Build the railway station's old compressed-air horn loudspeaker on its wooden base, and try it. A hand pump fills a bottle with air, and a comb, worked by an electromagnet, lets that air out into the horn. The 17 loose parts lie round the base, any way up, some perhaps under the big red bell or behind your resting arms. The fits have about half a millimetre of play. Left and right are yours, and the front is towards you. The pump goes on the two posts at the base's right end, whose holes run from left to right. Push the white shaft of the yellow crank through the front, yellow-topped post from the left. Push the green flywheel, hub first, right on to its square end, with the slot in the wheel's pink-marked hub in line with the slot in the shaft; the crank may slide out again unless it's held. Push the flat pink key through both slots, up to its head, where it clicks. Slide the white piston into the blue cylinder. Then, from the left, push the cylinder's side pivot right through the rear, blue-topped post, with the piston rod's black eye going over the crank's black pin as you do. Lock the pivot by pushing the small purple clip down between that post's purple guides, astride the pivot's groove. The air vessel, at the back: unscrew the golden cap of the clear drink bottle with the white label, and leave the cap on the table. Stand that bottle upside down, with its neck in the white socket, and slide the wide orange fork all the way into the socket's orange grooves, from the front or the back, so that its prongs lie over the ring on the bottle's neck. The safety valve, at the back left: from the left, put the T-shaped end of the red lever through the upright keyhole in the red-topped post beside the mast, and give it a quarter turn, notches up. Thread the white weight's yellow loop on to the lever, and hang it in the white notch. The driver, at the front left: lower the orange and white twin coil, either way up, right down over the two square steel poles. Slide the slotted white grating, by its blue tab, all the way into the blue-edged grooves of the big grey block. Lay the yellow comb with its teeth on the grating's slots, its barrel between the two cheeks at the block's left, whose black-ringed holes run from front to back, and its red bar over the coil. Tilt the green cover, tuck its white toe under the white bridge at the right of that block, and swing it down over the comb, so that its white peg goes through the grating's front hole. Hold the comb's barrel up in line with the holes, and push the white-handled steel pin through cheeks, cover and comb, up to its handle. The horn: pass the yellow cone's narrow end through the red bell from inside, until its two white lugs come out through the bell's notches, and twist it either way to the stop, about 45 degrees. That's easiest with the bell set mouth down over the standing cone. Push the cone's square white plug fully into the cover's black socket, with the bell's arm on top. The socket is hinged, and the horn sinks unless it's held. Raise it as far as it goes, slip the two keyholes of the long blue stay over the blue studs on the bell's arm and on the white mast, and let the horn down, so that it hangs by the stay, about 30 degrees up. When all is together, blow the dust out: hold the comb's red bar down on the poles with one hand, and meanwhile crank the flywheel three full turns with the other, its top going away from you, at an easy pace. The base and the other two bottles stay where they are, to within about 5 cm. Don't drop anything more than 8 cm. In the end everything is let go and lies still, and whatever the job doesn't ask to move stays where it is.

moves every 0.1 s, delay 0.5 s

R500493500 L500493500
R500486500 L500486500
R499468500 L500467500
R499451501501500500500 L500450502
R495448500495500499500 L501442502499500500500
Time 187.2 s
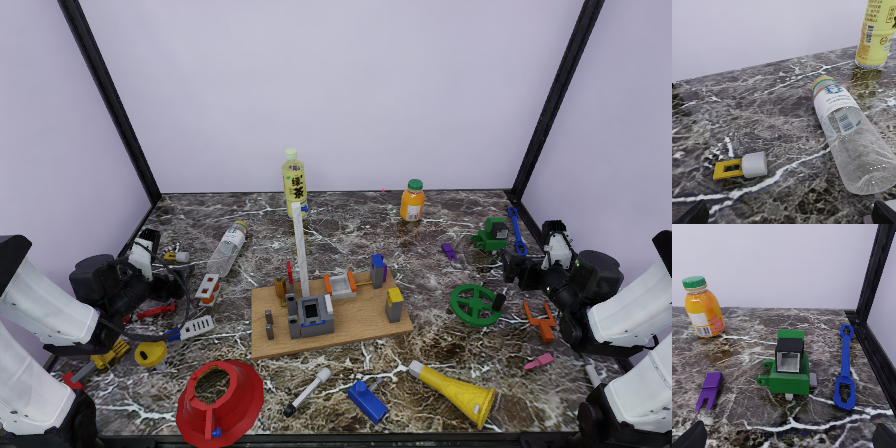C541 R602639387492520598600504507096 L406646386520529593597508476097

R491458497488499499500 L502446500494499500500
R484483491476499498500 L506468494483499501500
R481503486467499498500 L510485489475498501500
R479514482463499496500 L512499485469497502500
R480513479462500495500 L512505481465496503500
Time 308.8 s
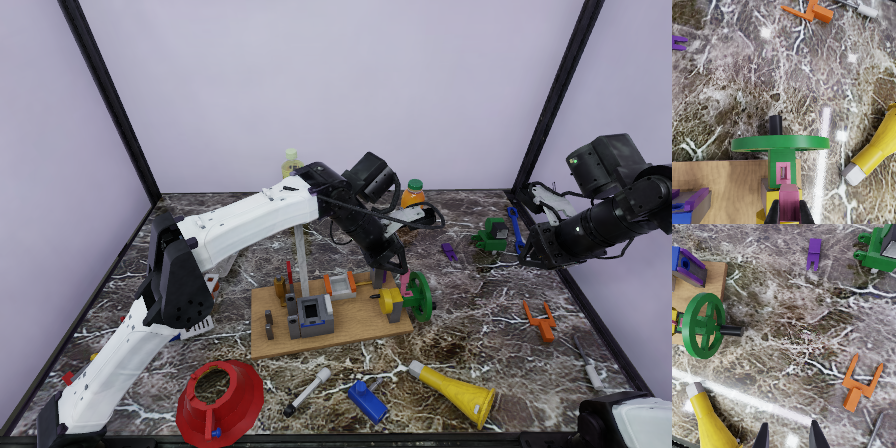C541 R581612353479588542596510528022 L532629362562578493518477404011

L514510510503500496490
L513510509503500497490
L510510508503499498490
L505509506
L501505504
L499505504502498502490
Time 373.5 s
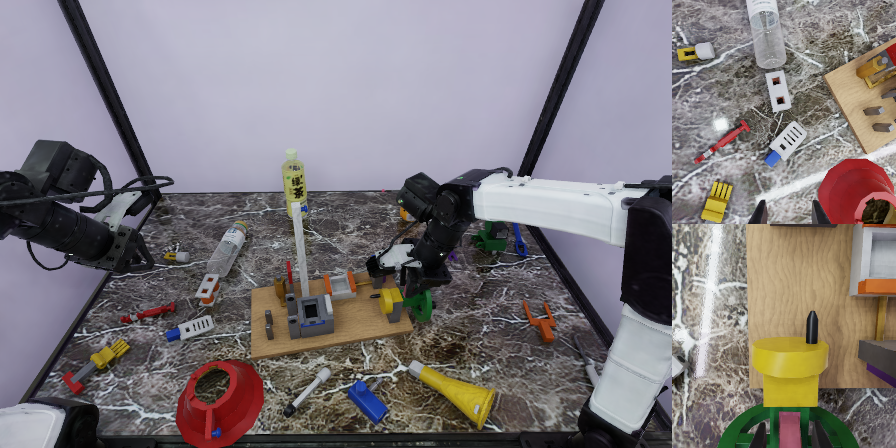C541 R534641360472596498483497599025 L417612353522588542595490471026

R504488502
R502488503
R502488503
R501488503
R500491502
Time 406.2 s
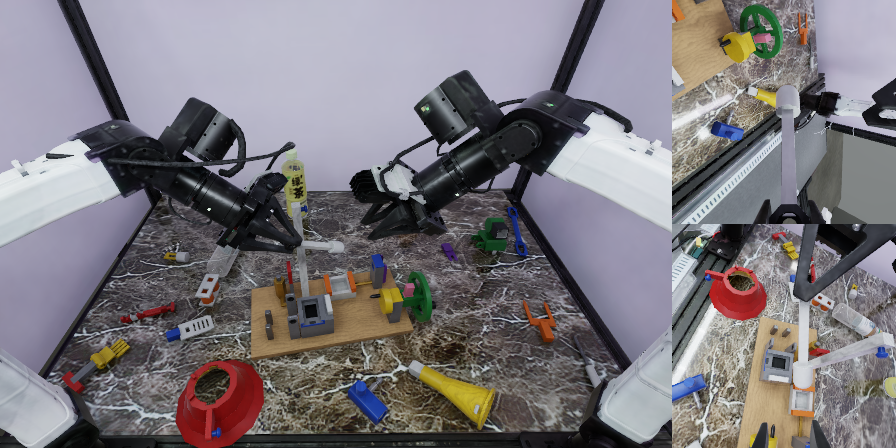C541 R511587345427569503475469592026 L484593342579561491560421487021

R503520484498516503500 L462511499500505498490
R502523483497520504500 L465511498499505498490
R501525485497523505500 L473508495499506497490
R500522489497522505500 L482504493499506497490
R500522490497524505500 L490503493498505497490
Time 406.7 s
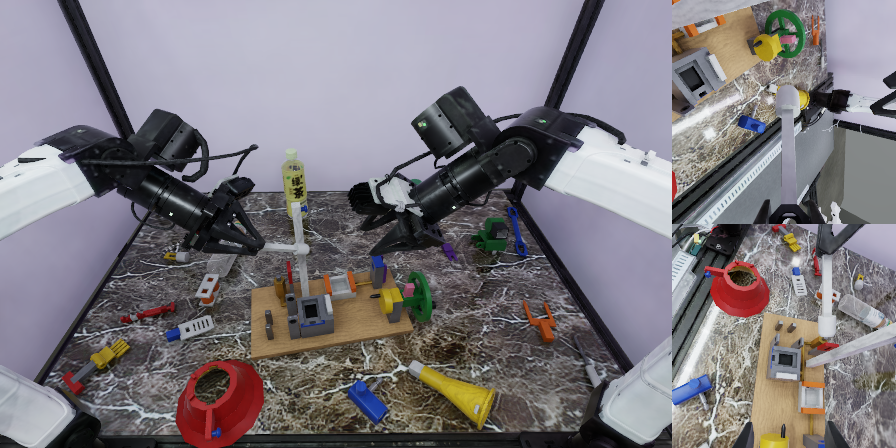C541 R511593343429570504479473594040 L469596345579561492560421486021

R499522491497526506500 L496502493498504497490
R500521492498524506500 L499501494497503497490
R501523490497525506500 L499501495497502497490
R501523492497527507500 L500500496497502497490
R501520493498525506500 L500500496498502497490
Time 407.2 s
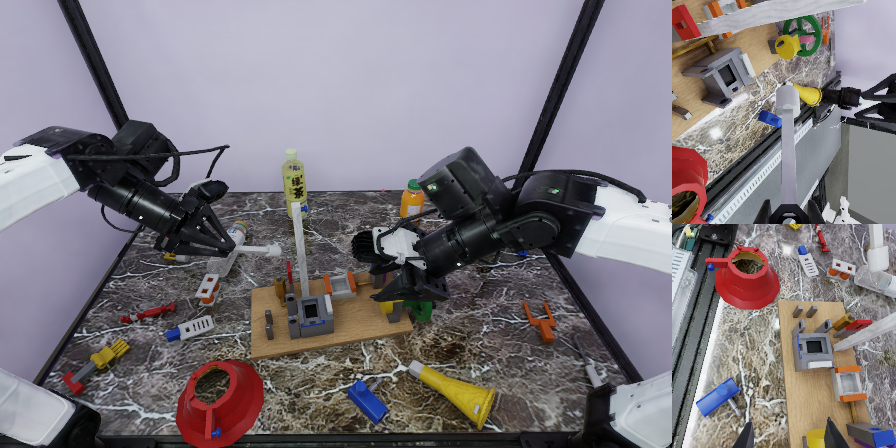C541 R513606333431571512496480598040 L458600347578562492560422485021

R502524490497526506500 L500499497498502497490
R503524492497528507500
R504522493497525507500
R504524491497526507500
R504523492497528508500
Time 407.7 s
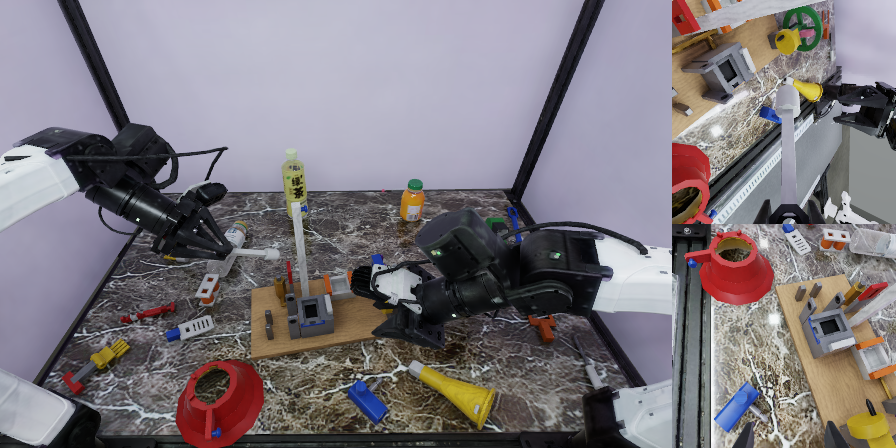C541 R514618325434572523517485597040 L457600346579561490559421483021

R503521493498526507500 L500502502
R504527493497525505500 L500502502
R504526498498524505500 L500502502
R504526498498523505500
R504520499500519504500
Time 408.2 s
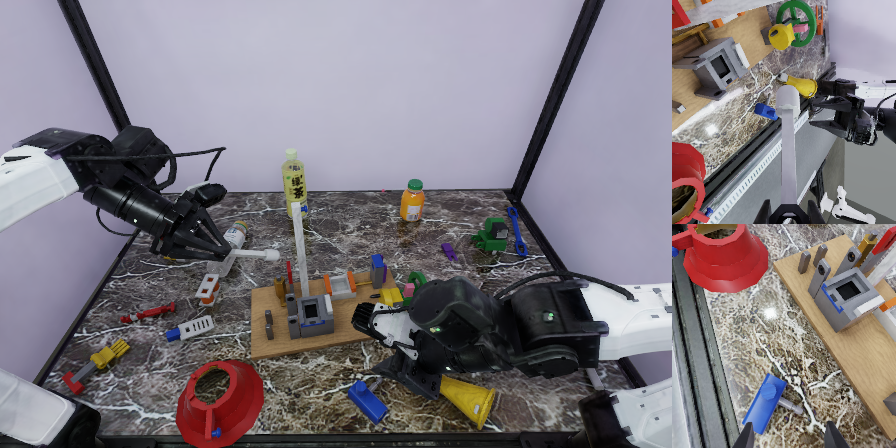C541 R515629317440573532539491592040 L457599345580559488557419483021

R501516504501516504500
R500513508502513504500
R500513509502511503500
R501513507502509502500
R500511506503508502500
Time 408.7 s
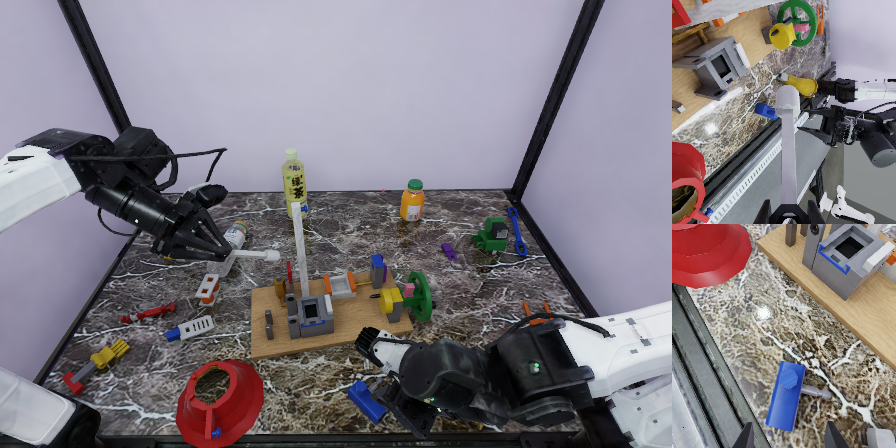C541 R516639311446574540557497582040 L457600345580559487557419484021

R502508506503506501500
R502508507504505501500
R501508508504504501500
R501509509504504500500
R502508509504504500500
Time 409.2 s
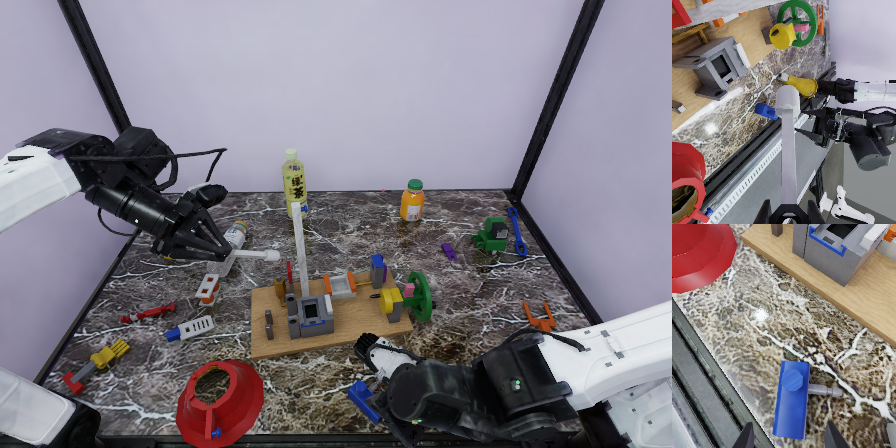C541 R514644311448574544565501576040 L457600345580559487557419484021

R503505508504503500500
R504503508504503500500
R505503508504503500500
R506504508504504499500
R506504508504504499500
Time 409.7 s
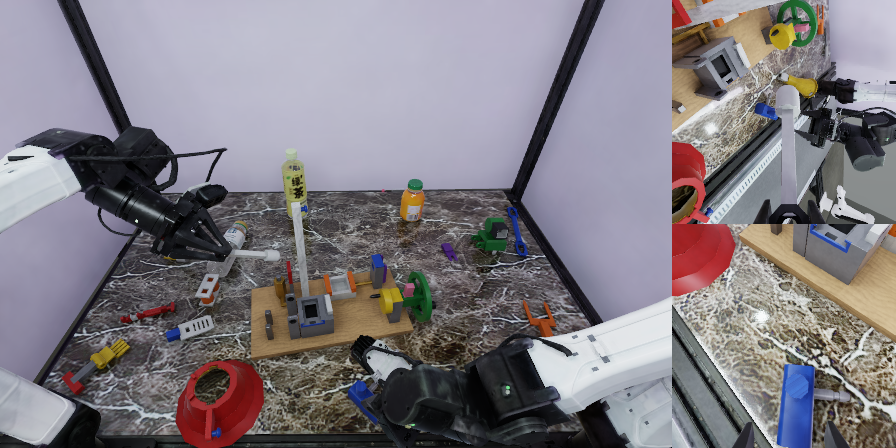C541 R513646311448573544566502575040 L457600345580559487557419484021

R506503507504503499500
R504502506503503499500
R502501504
R500500502
hold
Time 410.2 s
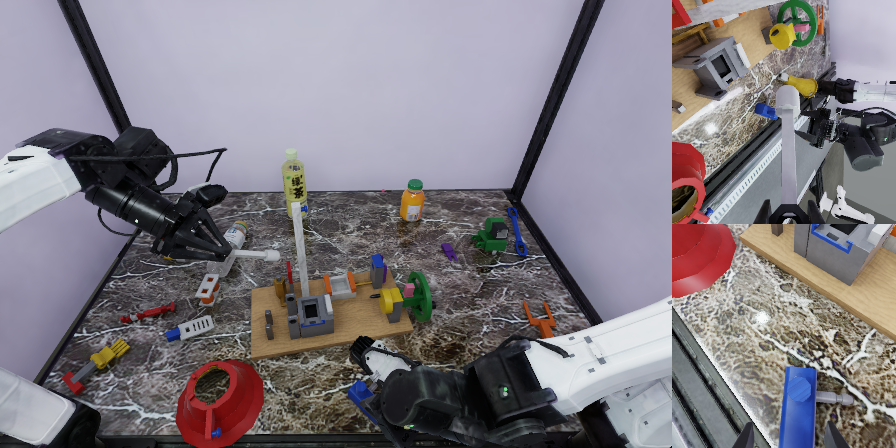C541 R513646311448573545567502575040 L457600345580559487557419484021

hold
R499498499
R499499499
R499499499
R499499499
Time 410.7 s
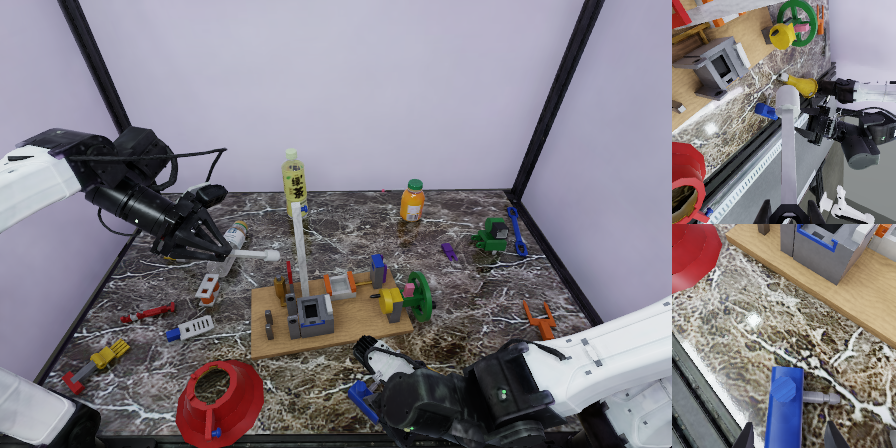C541 R514647313450572548568498573040 L457600345580559487557419484021

hold
hold
hold
R496501501500501500500
R494504502500502500500
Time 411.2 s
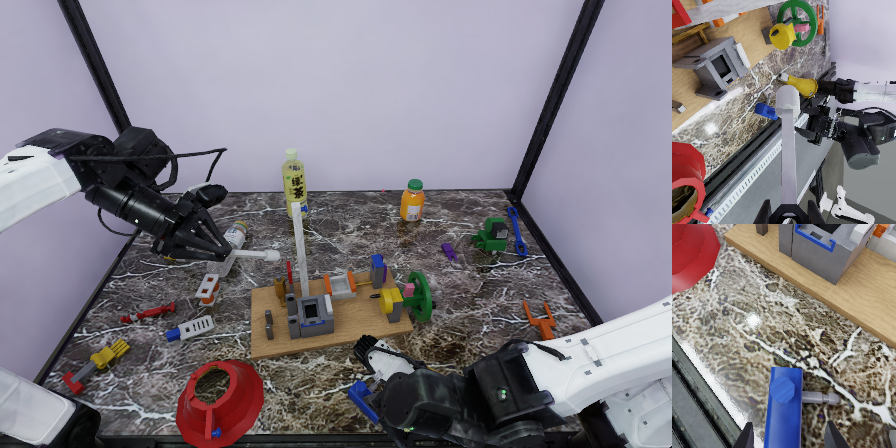C541 R514647313450572549569499572040 L457600345580559487557419484021

R490508506500504500500
R488509508501505501500
R487507510501505502500
R489502508501504503500
R490499507501503503500
R490498507501502503500
R490500507501502502500
R491502508
R492501506
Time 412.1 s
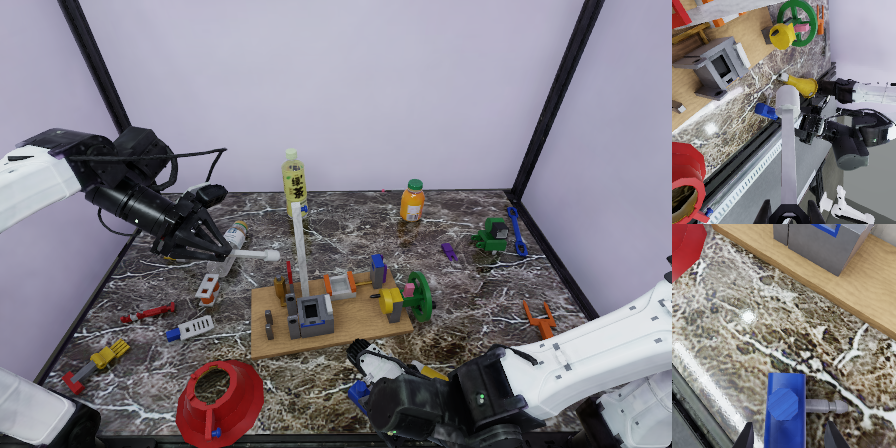C541 R512652315454574550571497570040 L457600345580559487557419484021

R492500506
R492500505
R493499504
R494498502
R495497501
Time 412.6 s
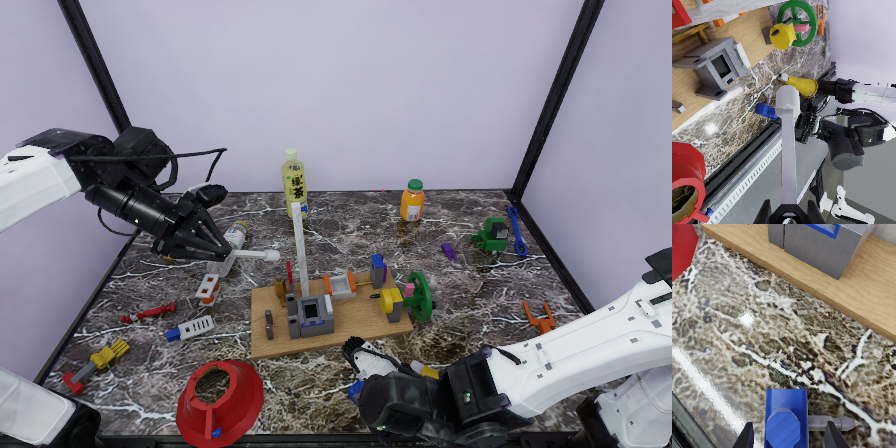C541 R510654317455573551573497568040 L457600345580559487557419484021

R495496501
R495497501
R496497501
R496497501
R498499500
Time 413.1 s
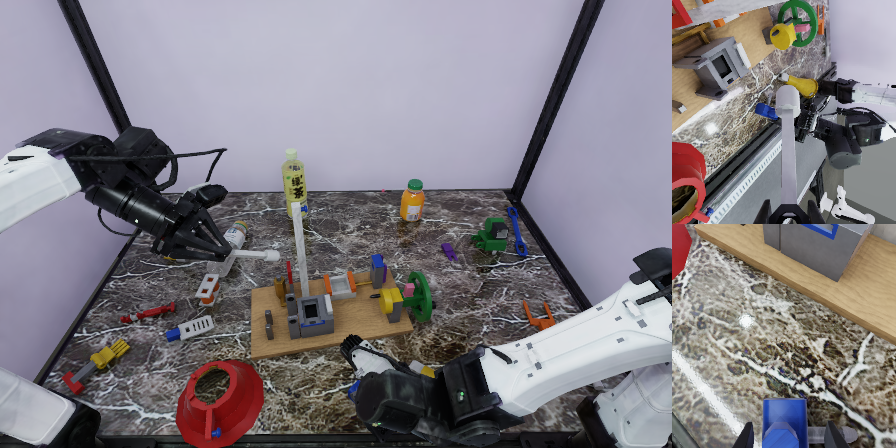C541 R509655318455573552574498567040 L457600345580559487557419484021

hold
hold
hold
hold
R500500500500500500468
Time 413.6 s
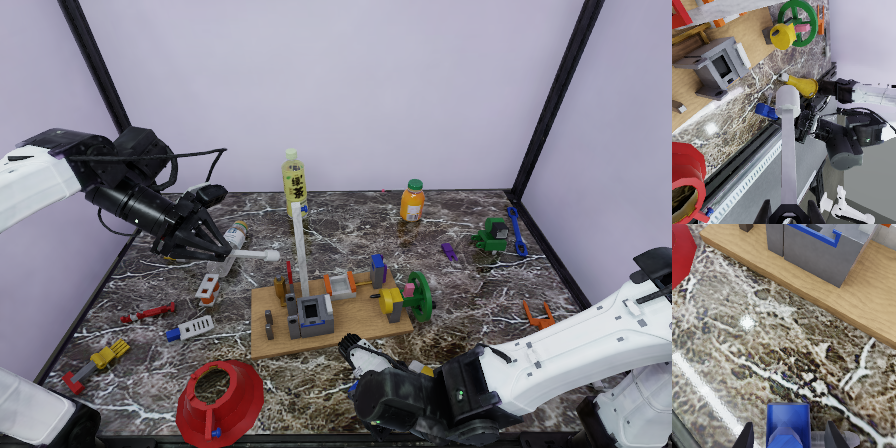C541 R508654318454572552574498567040 L457600345580559487557419484021

R500500500500500500468
R500500500500500500480
R500500500500500500492
R500500500500500500492
R500500500500500500492
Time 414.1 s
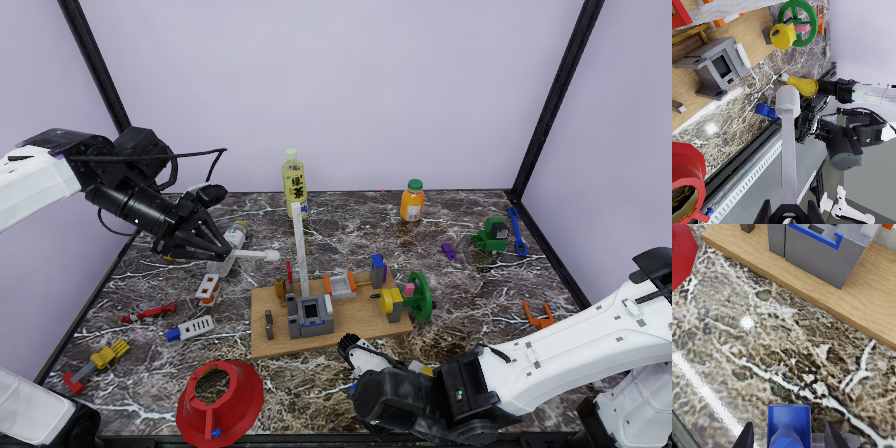C541 R508654318454572552573498568035 L457600345580559487557419484021

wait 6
R500496500
R500492500
R502479503
R503467506500502500490
R508459516500506501490 L504501499500498499490
R512456524500509501490 L508501498500496498490
R516463528501510500490 L510502497501495498490
R520471531501512498490 L516504493501493496490
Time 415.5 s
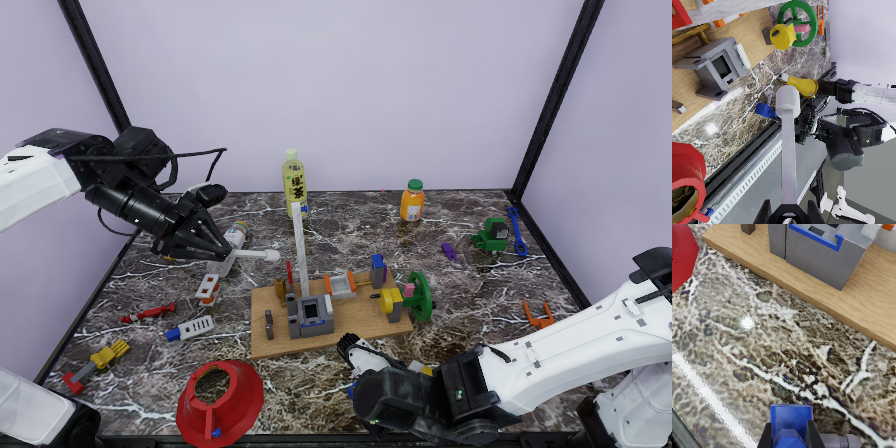C541 R508654318454572552573498568018 L457600345580559487557419484021

R522474533501513498490 L522504491502491495490
R523472537501515498490 L527505492502488493490
R519475528501512500490 L522502497502489494490
R518473528501513501490 L524500501503487493490
R519473528501513501490 L527500504503485492490
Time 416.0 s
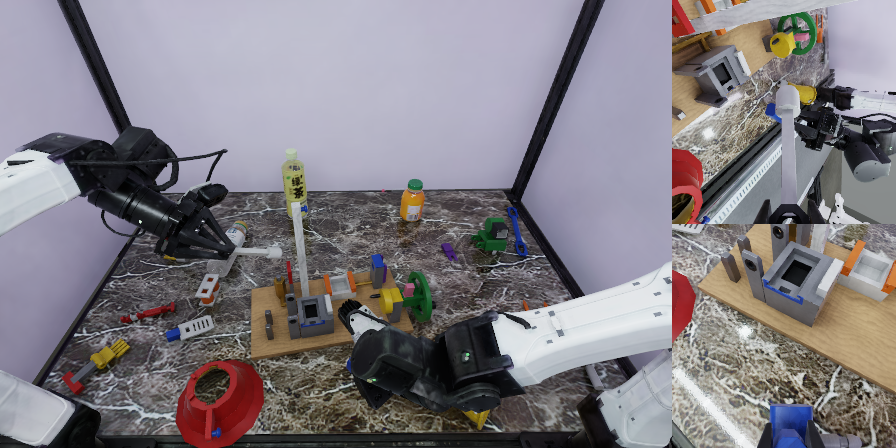C541 R508641326456571556579500562018 L458600347581558491557419486021

R521470535501516501490 L532505500504484492490
R518475528501513501490 L526501500503487493490
R518476528501513500490 L526497505505485491490
R519479527501513499490 L526496507505483490490
R521475534501515499490 L530501503505481490490
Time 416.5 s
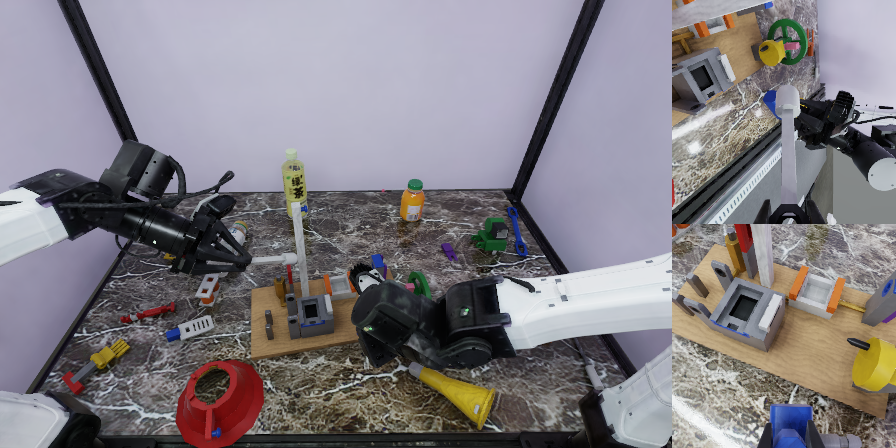C541 R513634337466571561587498550018 L466603343584554500553416490021

R517482527501513498490 L524498502504485491490
R518485527500513497490 L523494506505483490490
R519486527500513497490 L524493508506482489490
R521481533500515498490 L528497504506480489490
R519484526500513498490 L523498502505484490490
